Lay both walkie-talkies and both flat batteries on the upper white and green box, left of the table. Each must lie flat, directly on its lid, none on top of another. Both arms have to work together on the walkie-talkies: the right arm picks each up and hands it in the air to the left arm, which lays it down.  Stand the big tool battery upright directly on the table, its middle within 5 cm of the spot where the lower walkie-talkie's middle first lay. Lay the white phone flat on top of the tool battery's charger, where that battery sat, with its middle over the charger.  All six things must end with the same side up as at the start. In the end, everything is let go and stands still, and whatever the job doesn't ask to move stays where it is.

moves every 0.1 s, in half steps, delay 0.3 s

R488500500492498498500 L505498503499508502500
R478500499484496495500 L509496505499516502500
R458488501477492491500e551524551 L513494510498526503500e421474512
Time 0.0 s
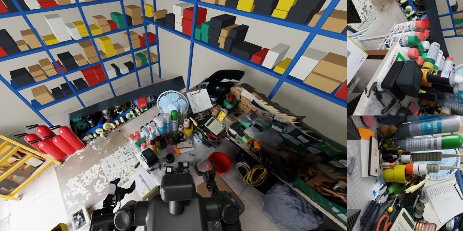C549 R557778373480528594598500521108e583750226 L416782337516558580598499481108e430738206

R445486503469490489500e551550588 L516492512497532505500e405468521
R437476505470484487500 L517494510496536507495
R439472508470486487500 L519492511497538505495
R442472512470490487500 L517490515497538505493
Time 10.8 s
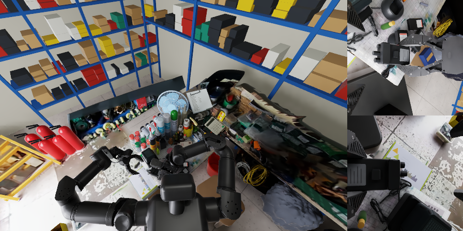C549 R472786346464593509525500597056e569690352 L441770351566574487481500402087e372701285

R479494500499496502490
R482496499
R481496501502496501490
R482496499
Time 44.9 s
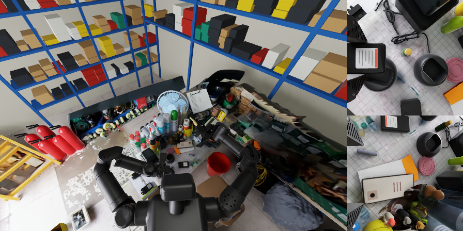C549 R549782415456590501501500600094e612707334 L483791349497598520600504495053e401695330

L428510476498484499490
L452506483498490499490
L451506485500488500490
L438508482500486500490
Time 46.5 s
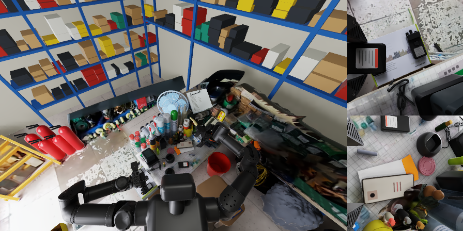C549 R549782415456590501501500600094e612707334 L436801338492598517594502535053e371708279

L452564502498482499490
L465546500497488501490
L475548504497490501490
L479560513500488500490
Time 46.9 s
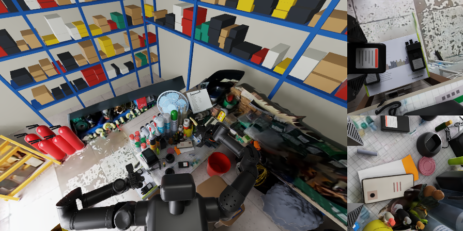C549 R549782414456590501501500600094e612707334 L428809338491598517590500544053e371711274

L473572510497486501490
L480554502497490501490
L481554505499492502490
L484564511499490502490
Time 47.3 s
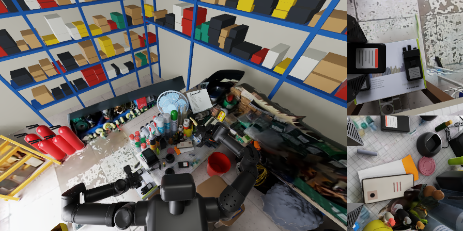C549 R549782414456590501501500600094e612707334 L423820341491598516585500552053e372709281

L479572516499488502490
L485552510500492500490
L486552508497492501490
L487564514498490499490
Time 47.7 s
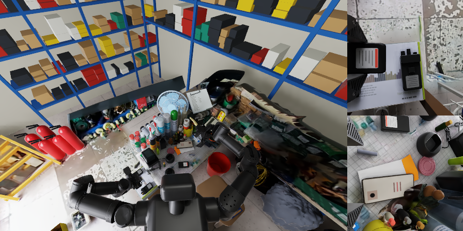C549 R549782414456590501501500600094e612707334 L420832343490598515581500558053e375709294

L483570520502490501490
L486546508499494502490
L495544504
L499556506
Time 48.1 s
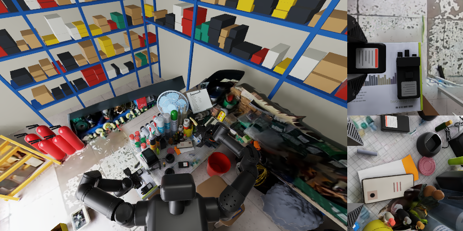C549 R549782414456590501501500600094e612707334 L418843346489599514577499564053e379714304

L498560503
L496552502
L498528503502498501516
L497510501502498501516
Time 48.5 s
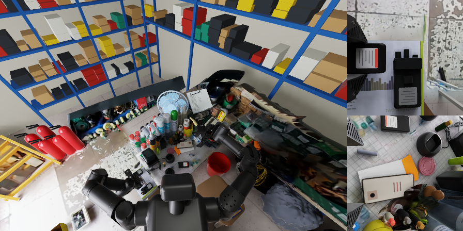C549 R549782414456590501501500600094e612707334 L417854347489599513576500565053e384720309

L499502502500498500514
L499500502500500500507
hold
hold
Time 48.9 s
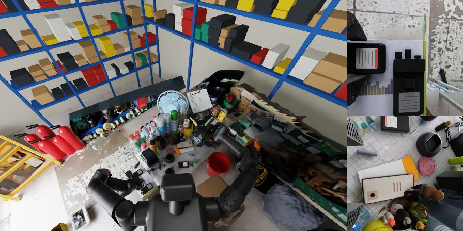C549 R549782414456590501501500600094e612707334 L417859347488598513575500566063e386724311

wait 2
L501476498
L502452497
L510418492503508499500
L514394488504518498500
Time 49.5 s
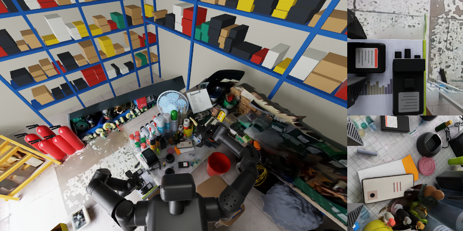C549 R549782414456590501501500600094e612707334 L417858347488598513576500565066e386723310

L520390482506528494500e443444399
L521392484510534494500e446462371
L520396482510534494506
L522396485511536493506
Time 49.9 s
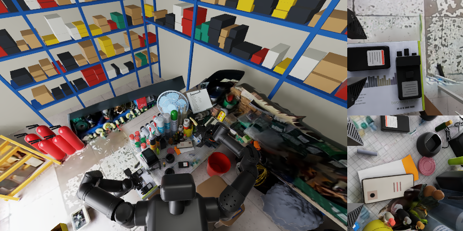C549 R549782414456590501501500600094e612707334 L418841345490598516582499557066e379714300

L521394492511536493507
L521390496513534494505
L515386502516534496505
L513392494514536496500
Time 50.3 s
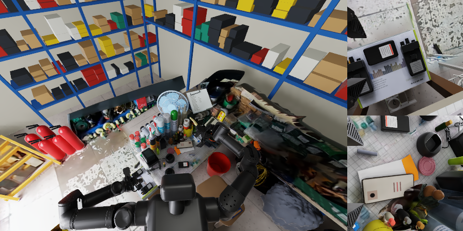C549 R549782414456590501501500600094e612707334 L422821339499597522594493532070e372713270

L510414494511528497500
L505434499510520499500
L504466498505510499500
L502488501
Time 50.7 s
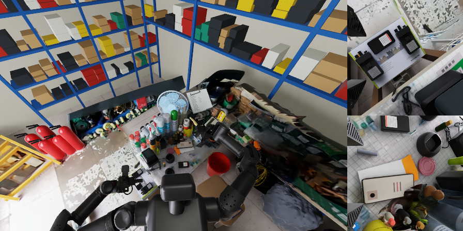C549 R549782414456590501501500600094e612707334 L426801337510595529599488507074e375718250

hold
hold
hold
L517496507503508499500
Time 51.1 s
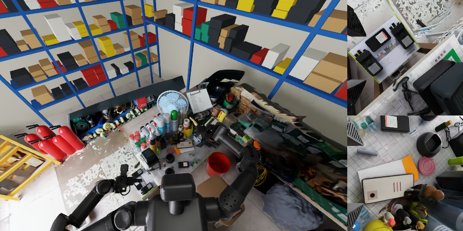C549 R549782414456590501501500600094e612707334 L427795337512594531599487500075e376718247

L533492515504516498500
L553486524506526497500
L562484529508530498500
L551486523505524499500
L552488521505524499500
L561488526508530498500
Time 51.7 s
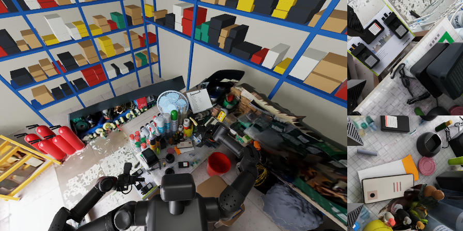C549 R549782414456590501501500600094e612707334 L434793340518593532598486487075e374716254

L551490523506526497500
L551492520506524497500
L558492527506528497500
L550494522505524499500
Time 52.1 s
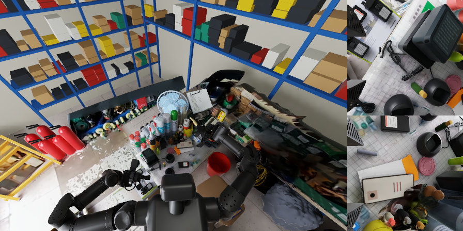C549 R549782414456590501501500600094e612707334 L446790345526591533593485467075e371711267

L548496526507524500500
L559496525506528497500
L550496522505524499500
L547500523505524499500
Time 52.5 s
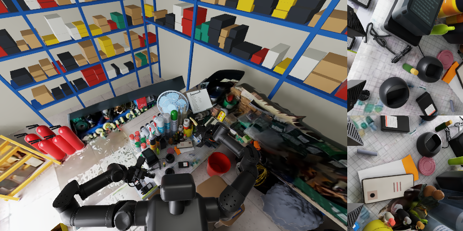C549 R549782414456590501501500600094e612707334 L457788350534589532585485450075e371705280

L558500527506528497500
L549500524506524497500
L550502525506524497500
L560502528508528498500
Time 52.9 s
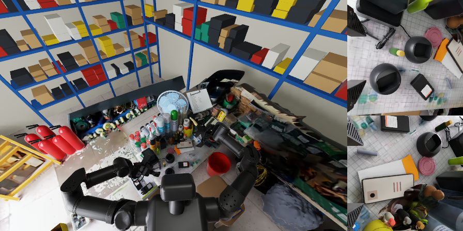C549 R549782414456590501501500600094e612707334 L468788354542586528574486434075e375699294

L551502523505524499500
L550504522505524499500
L560506528508528498500
L550504525506522497500
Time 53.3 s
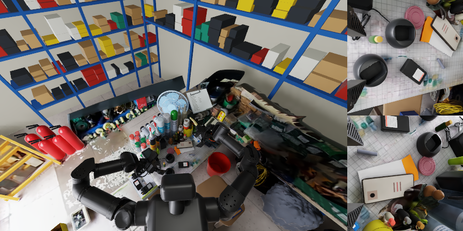C549 R549782414456590501501500600094e612707334 L479788359548584524560488421075e381695308

L550506525506522497500
L560510528506528497500
L553508524506524497500
L549510527506522497500
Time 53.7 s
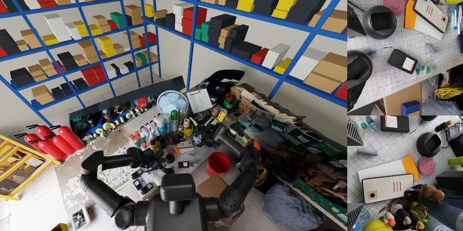C549 R549782414456590501501500600095e612707334 L490789364554582519545491411075e388694318

L553510524506524497500
L551510523505524499500
L528506516503512499500
L521504515503508499500e517516515
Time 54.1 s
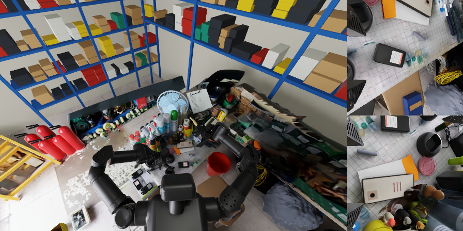C549 R549782414456590501501500600095e612707334 L501790368558580512527495404075e397695327

L525506512504512498500e520518514
L529506510504512498500
L522506510503508499500
L518504508503508499500
